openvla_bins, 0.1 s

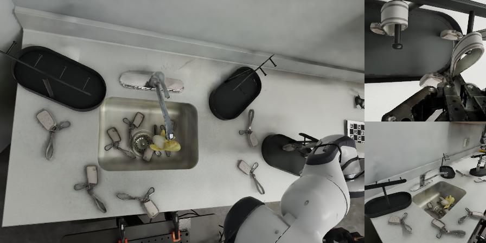R 575 188 965, 3 12 99, 98 20 -5, 9. Camera 1018, 36 -16 -92

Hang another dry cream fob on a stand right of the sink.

129 126 130 128 128 128 1
